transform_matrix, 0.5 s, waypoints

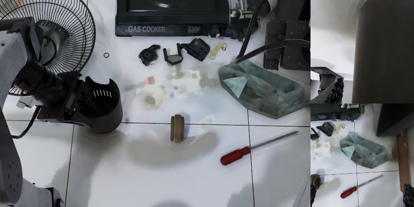R 277 -227 303, 47 -1 -88, 0 -100 1, 94. L 212 126 93, -15 -59 -79, 98 -20 -4, 35. Camera -42 -29 825, 37 3 -93, 9 -100 0
right matrix: 0.881 0.004 0.473 0.277 0.009 -1.000 -0.009 -0.227 0.473 0.012 -0.881 0.303; gripper: 0.094
left matrix: 0.131 0.979 -0.154 0.212 0.783 -0.198 -0.590 0.126 -0.608 -0.043 -0.793 0.093; gripper: 0.035

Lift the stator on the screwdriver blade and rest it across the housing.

right matrix: 0.830 -0.334 0.447 0.260 -0.353 -0.935 -0.042 -0.224 0.432 -0.123 -0.894 0.261; gripper: 0.073
left matrix: 0.215 0.970 -0.111 0.214 0.795 -0.239 -0.557 0.145 -0.567 0.032 -0.823 0.135; gripper: 0.036
